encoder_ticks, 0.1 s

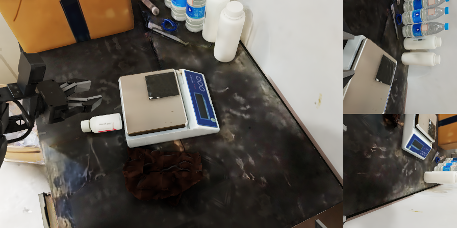R joints 54 -8 -41 -159 -23 48 31, 260 -330 134, 79 21 -57, 26 -97 1, 107. L joints -29 34 -18 -92 17 35 -51, 572 154 132, 45 -77 -45, -86 -51 0, 45. Camera 154 0 742, 49 -4 -87, -9 -100 0
2657,1953,1580,241,1791,2592,2396,107,1713,2429,1839,998,2240,2443,1463,45

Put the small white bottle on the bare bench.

2657,1953,1580,241,1791,2592,2396,107,1662,2449,1784,1051,2210,2405,1386,78
